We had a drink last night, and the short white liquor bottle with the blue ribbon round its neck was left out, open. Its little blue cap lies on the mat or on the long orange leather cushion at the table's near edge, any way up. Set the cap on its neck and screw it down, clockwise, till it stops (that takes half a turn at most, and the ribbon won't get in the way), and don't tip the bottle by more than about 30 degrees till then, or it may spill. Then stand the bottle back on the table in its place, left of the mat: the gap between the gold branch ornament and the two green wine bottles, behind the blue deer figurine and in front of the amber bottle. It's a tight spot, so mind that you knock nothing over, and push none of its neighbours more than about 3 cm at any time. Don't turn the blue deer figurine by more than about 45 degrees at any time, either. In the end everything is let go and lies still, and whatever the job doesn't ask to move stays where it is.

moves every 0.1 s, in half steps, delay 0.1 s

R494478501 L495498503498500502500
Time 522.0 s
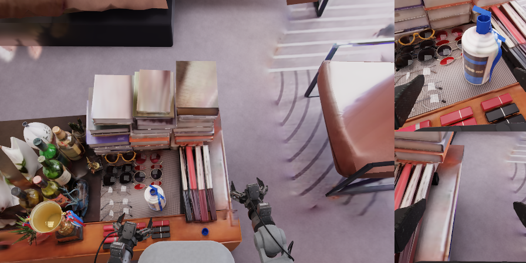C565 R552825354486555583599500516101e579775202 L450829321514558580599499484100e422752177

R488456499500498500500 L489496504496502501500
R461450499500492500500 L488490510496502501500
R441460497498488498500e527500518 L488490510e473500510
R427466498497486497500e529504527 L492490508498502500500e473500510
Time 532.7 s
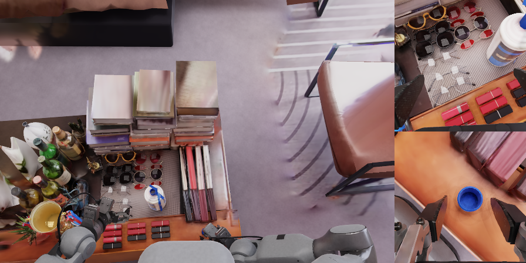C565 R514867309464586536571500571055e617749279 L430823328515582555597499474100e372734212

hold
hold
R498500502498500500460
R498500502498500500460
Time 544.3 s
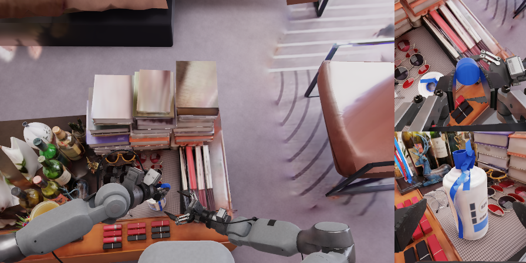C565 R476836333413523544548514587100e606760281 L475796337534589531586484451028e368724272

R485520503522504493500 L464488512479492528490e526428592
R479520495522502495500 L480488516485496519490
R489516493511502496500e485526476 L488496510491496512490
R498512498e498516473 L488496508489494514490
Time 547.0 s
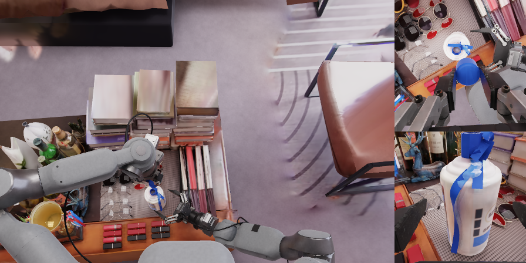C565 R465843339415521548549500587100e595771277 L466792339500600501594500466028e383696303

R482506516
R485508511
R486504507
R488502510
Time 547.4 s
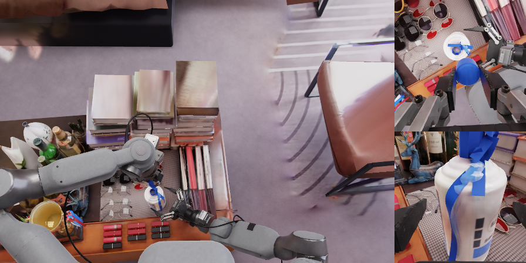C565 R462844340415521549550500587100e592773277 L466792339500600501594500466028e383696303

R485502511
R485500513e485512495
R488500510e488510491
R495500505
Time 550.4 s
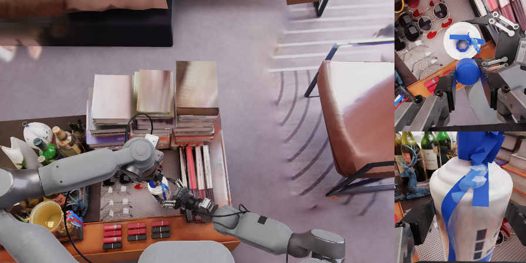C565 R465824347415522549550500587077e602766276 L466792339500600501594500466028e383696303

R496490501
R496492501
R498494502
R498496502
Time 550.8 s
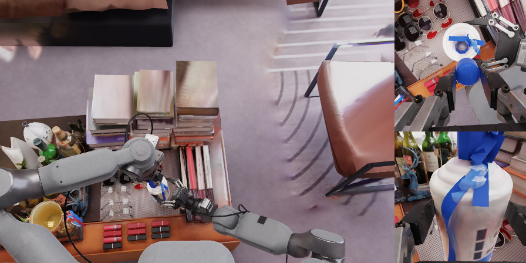C565 R464823346415521548550500587077e602766276 L466792339500600501594500466028e384696304

hold
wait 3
L503520521
L504536538
L501536531e525478524
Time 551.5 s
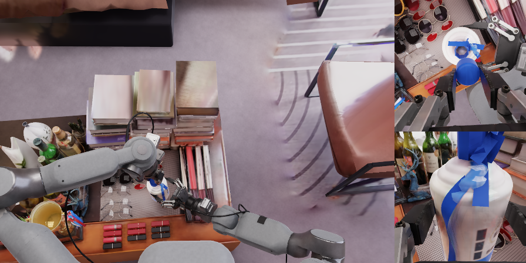C565 R464823346415521549550500587077e602767276 L467795342501600501594499465028e385696305

L494534517e519482517
L493532511
L495528503
L498524500
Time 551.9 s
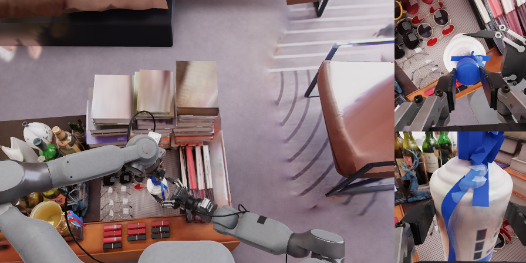C565 R464823347415521549550500587077e602767276 L467801345500600501594500465028e388694308

L500522500e512488509
L498522500e514482511
L498516500
L498514500
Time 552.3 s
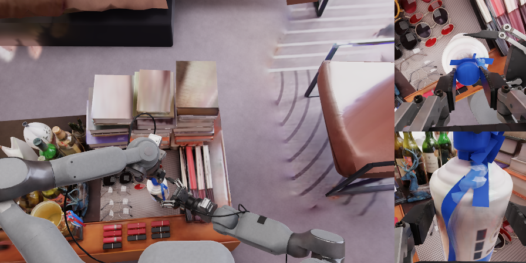C565 R464823347415521549550500587077e602767276 L467804345500600501594500465028e389693309

L498514500
L498512500e510488508
R498496498 L498508498e511486507
R498492500 L496506499498544502490
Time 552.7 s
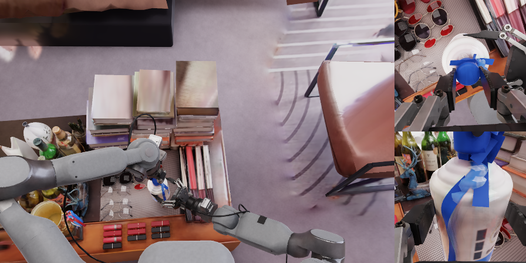C565 R465824347415522549550500587077e602766276 L467805345501600501594500465028e394687311

R496492499 L496506499498590502490
R489488495 L482502496499616506490e645318522
R483482492 L475498492498628508490e611374509
R484482490 L473498492498636508490e585416503
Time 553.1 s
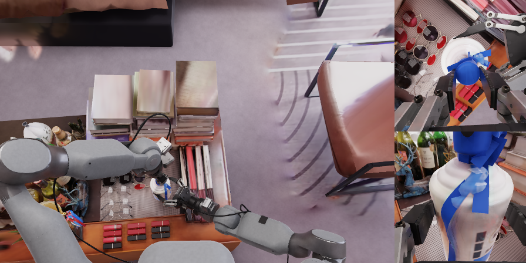C565 R467825348416523550551500586077e603766276 L470807346503600502560500420028e407669314

R483482492 L475498492498640508490e575436503
R487486493 L477500493498644508490e569450503
R489486495 L479500493498646508490e554466504
R491488496 L482500496499640506490e538482504
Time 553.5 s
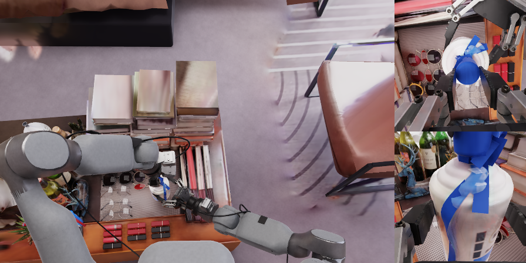C565 R466825347416523549550500587077e602766276 L468806345502600501480501402028e419659314

R494490499 L486502497499630506490
R500496502 L492504500499616504508
R503500505 L495504503500606502500e493510505
R505502505 L495502503500604500500e472520504
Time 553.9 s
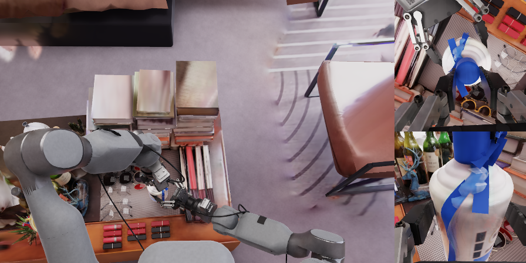C565 R464823346415521548549500587077e602767276 L466806345499600500411499455028e424657315

R507504504 L502502500498604498500
R507506504 L504502499498604498500
R507508504 L502502498498604500500e472524504
R507508504 L503502497498604500500e464530504
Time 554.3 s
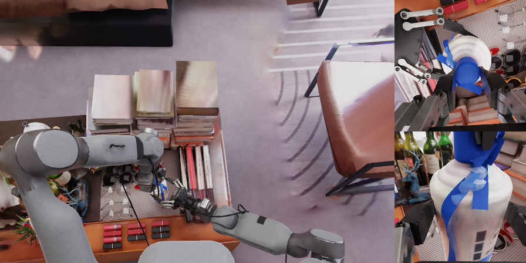C565 R464822346415520548549500587077e602767276 L466805346499600501405499532028e420659315

R507510504 L503504497498604500500
R506508501 L501502496498560500500
R506510501 L500502492498518500500
R506510501 L498502491e531478499
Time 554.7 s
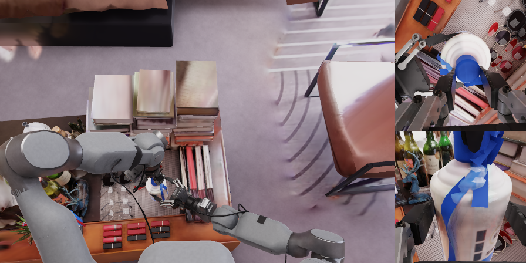C565 R464822346415520548549500587077e602767276 L467805347501600501429500571029e417662315

R506510501 L498502491e533476499
R504508501 L495500493
R504508501 L496502491
R504508501 L496502491
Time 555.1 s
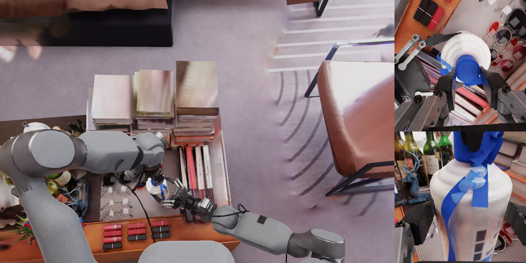C565 R464822346415520548549500587077e602766276 L466805346500600501429500571029e420660315

R504508501 L497502493
R504508501 L497502493
R504508501 L497502493
R504506501 L497502493
R504506501 L499502496
R503506503
R503506503
R503504503
R503504503
R503504503
R503504503
R503504503 L500500498500500500490
R503504503
R503504503
R503504503
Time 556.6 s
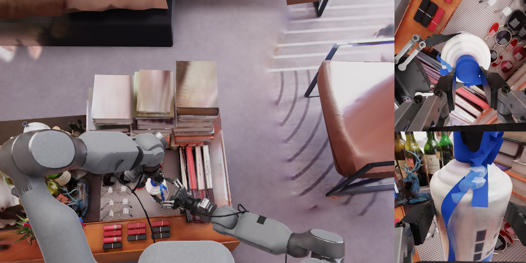C565 R464822346415520548549500587077e602767276 L466805346500600501429500571028e420660315

R503504503
R503504503500502500525
R503504503500502500525
R503504503500502500522
R499500496500498500508 L501498506
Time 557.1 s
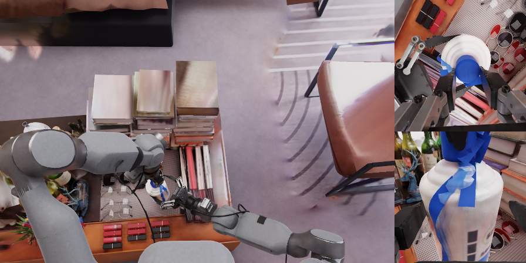C565 R464822347415520549550500586099e602767276 L466806344500600499429500571028e420660315

R497500493 L505498507
R499500496 L505498507
R499500496 L505498507
L503498505
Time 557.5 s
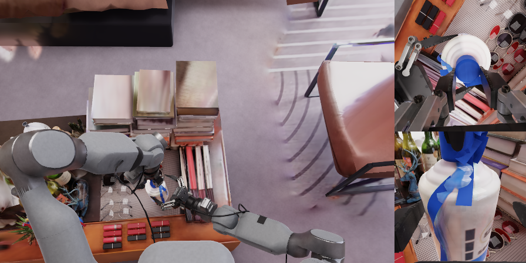C565 R464822347415520549550500587100e603766275 L466806345500600500429500571028e420659315

R518496486 L494494509500492500490
R536490475 L485488511500484500490
R553488465 L472484516502476500490e511472486
R556486459 L463482518502474500490e514466483
R559486458 L461482518502474502490
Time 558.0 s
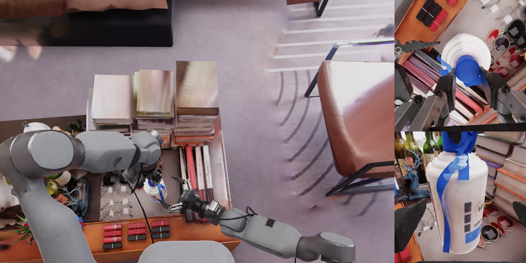C565 R475820343415520549550499586100e610761272 L462803346500600500420501560028e420657313

R560486460 L463482518502474500490
R562486463 L465482519502474500490
R562488463e542464458 L465482519502472500490e501480486
R563490465e540464458 L465482519500472500490e507478487
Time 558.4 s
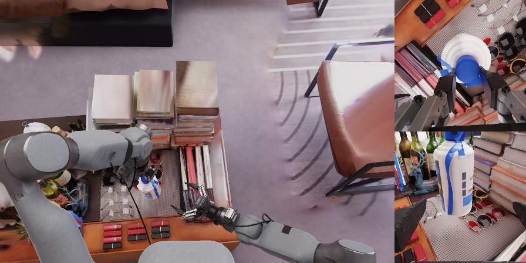C565 R488818336415521549550499587100e620753265 L456800348500600499410501544028e420653310

R566488470 L463482520502474500490
R567488474 L463482520502474502490
R536492484 L457478519502468502490
R510496494 L452476522502464500490
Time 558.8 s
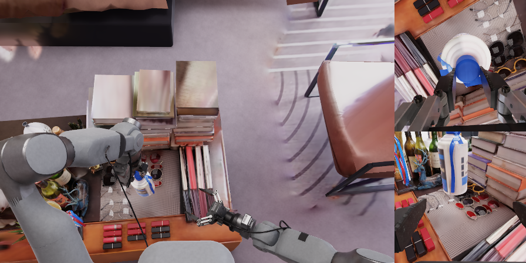C565 R500816331415521549550499587100e626747260 L450797350500600499403500526028e419649308

R495494497 L447474525502462500490
R497498497 L447474527502460500490
R497498497 L447472527502460500490
L445472525502460500490
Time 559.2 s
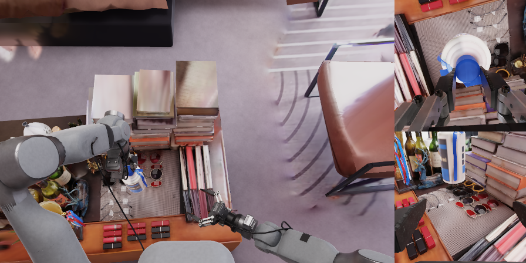C565 R500816331415521549550500587100e626746259 L441793353501600499400501499028e418647304

Re499506487 L445474525502462502490
Re499506487 L447474525502462502490
L447474525502462500490e479496485
L445472525502460500490e473498484
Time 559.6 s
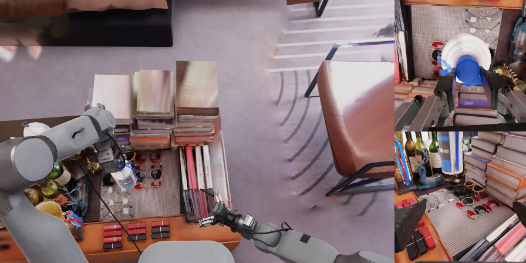C565 R500816331415520549550500587100e626746258 L432788357500600499404500473028e416645302

L443474526502460500490
L442474528502462500490
L438476531502460502490
L436476531502460502490e460512485
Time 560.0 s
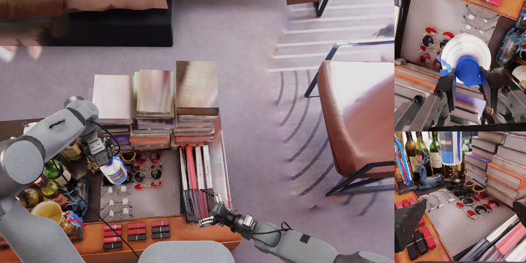C565 R499816331415520549550500587100e626747258 L422784360501600499415500447028e412645299

L433476532503462503490e447518482
L440478532502460498490
L439480535502462498490
L426482537502462500490e462524494
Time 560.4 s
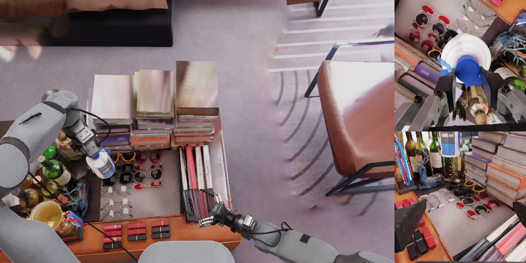C565 R499816331415520549550500587100e626747258 L410780365501600499432500426028e405648297

L419486533502462502490e454530494
L429488535502464500490
Re498506489 L452490530502476498490
Re499506487 L446492529502478500490
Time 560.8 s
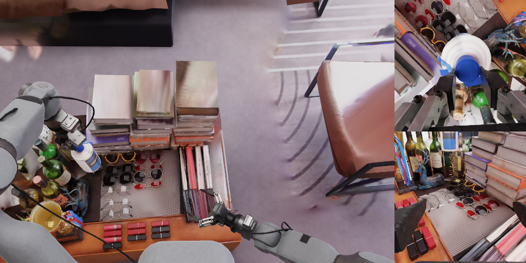C565 R499816330415521548549500587100e626747257 L397777370500600499451500413028e399652297

L436494529502474500490
L430496529502472502490e472534504
L439498525502478502490e472534504
L457498525502484498490
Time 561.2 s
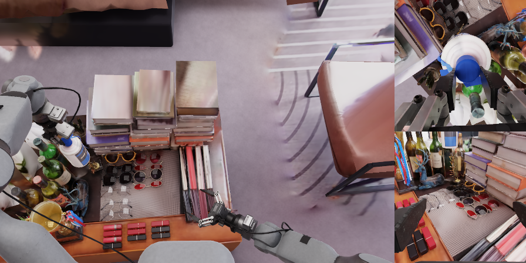C565 R499816331415520549550500587100e626747256 L385777374499600499466499406028e396657299

L468496524502488498490
L469496518502490500490
L475498513500492500490
L481498512500492500490
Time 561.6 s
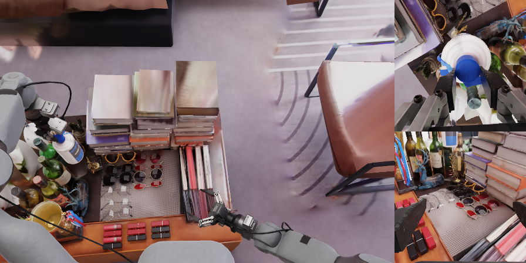C565 R499816331415520549550500587100e626747256 L380777377500600499473499404028e395660300

L483498513502494500490
L483498511502494500490
L483498511502494500490
L484498509502494500490
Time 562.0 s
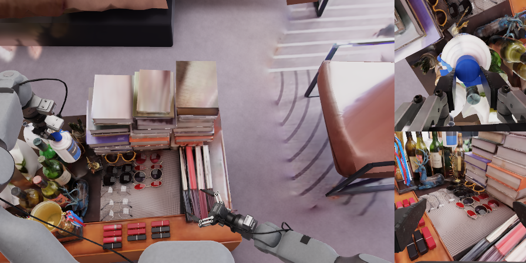C565 R499816331415520549550500587100e626747256 L377777378500600499476499403028e394662301

L490496508e490510498
L495496505e490510498
L497498505
L497498503
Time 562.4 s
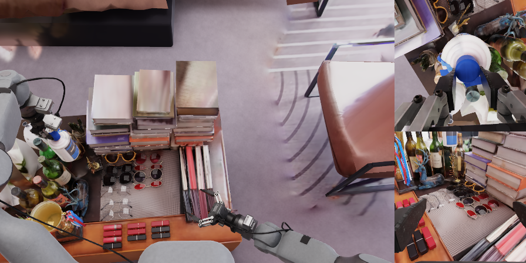C565 R499816331415520549550500587100e626747256 L377777379500600500477500403028e393663300

L495498503
L497498503
L498498502
hold
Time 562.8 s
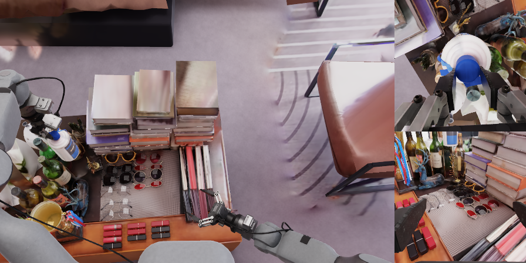C565 R499816331415520549550500587100e626747256 L376777379500600500478500403028e393665301

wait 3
L485524503498500498490
L468550505497500493490
L467554501497498495490
L480558500
L499564504
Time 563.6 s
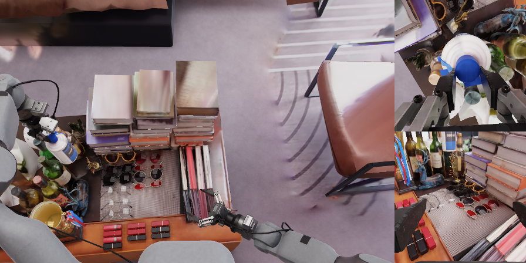C565 R499816331415520549550500587100e626747256 L371786380502600499479500402028e391672304

L502564498e488542508
L501566496e486546507
L503570503
L504562501
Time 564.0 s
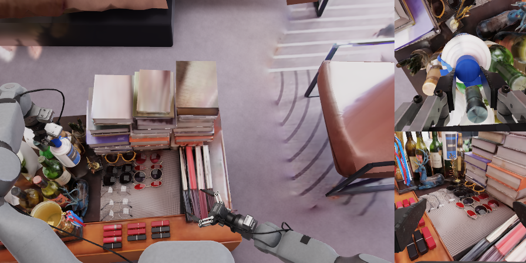C565 R499816331415520549550500587100e626747256 L371799380503600499478500402028e390679306

L500564498
L500568500
L501564496
L501560496e496546507
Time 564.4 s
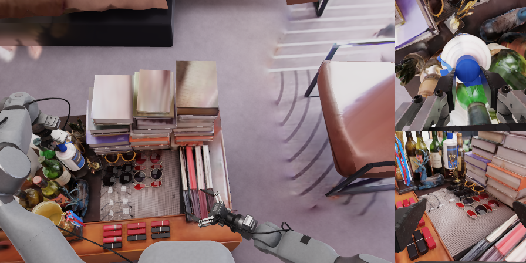C565 R499816331415520549550500587100e626747256 L371812380502600499478499402028e391687309

L502554502e495546505
L503542503
L500536500
L500532500
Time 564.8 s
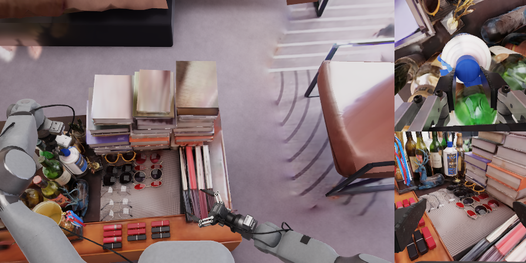C565 R499816331415520549550500587100e626747256 L371820380502600499478499402028e391694311

L502530498
L502518500
L502514502
L503514503
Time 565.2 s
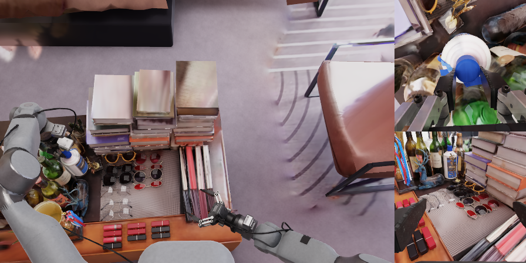C565 R499816331415520549550500587100e626747256 L371824380502600499478499402028e392697312

L504516501
L502512500
L502512500e495514497
L504514501e493516496
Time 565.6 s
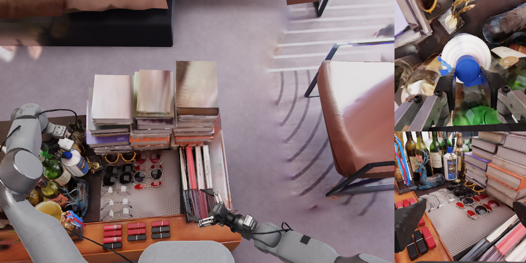C565 R499816331415520549550500587100e626747256 L371827380502600499478499403028e392699312

L502512498
L500508498
L498504498
L498504498
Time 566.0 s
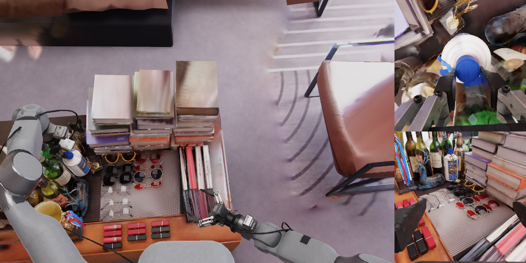C565 R499816331415520549550500587100e626747256 L371828380502600499478500402028e392701311

L498504498
L498504498
L501504496
L501504496
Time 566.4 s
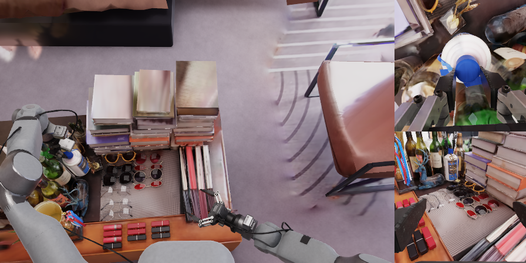C565 R499816331415520549550500587100e626747256 L371828381502600499478500402028e392701311

L501504496
L501502496
L501502496
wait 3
L500502498500502500519
L500502498500502500519
L501502496500500500515
hold
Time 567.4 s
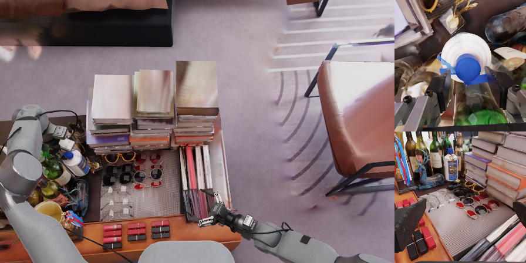C565 R499816331415520549550500587100e626747256 L371828380502600499478500402045e392701311

hold
L499496504
hold
L500488502
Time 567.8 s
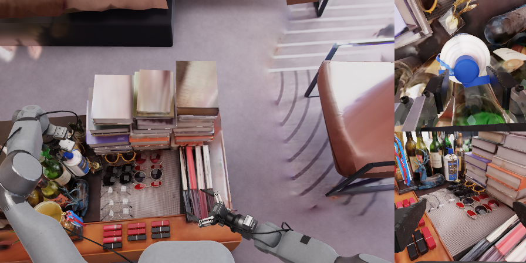C565 R499816331415520549550500587100e626747256 L371828380502600499478500402045e391700311

L500478500
L500458500
L500442498
L502418502
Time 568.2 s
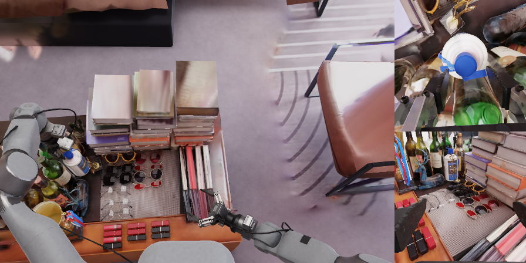C565 R499816331415520549550500587100e626747256 L371819380502600499478500402045e389694308

L502402500
L503394503e473448463
L503396503e474456461
L511396507
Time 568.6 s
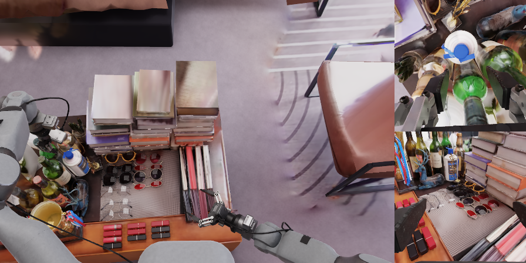C565 R499816331415520549550500587100e626747256 L370801379502600498478499402045e386685304

L508394508
L505434505
L507476506
L507502497
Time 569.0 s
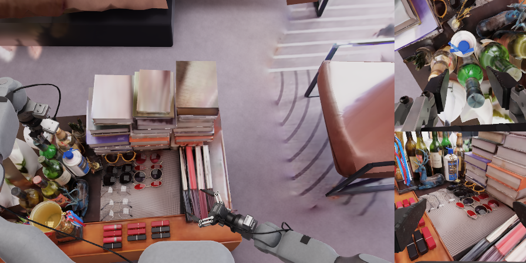C565 R499816331415520549550500587100e626747256 L371788380502600500478500403045e384679300

hold
hold
hold
hold
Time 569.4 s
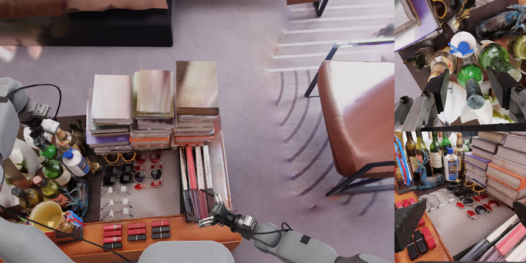C565 R499816331415520549550500587100e626747256 L371788380502600500478500402045e384679299

hold
hold
hold
hold
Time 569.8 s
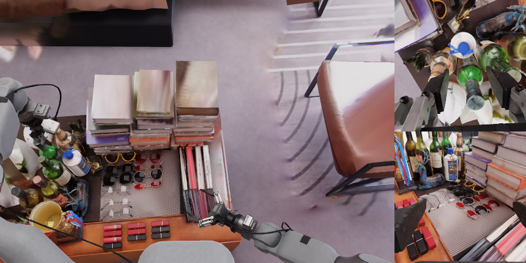C565 R499816331415520549550500587100e626747256 L371788380502600500478500402045e384679299

hold
hold
hold
hold
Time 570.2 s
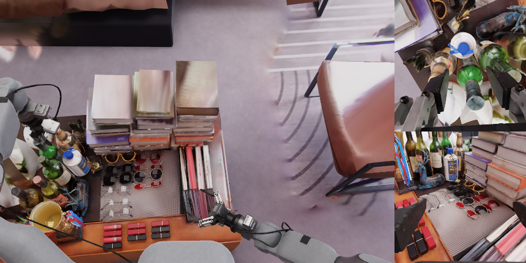C565 R499816331415520549550500587100e626747256 L371788380502600500478500402045e384679299

done
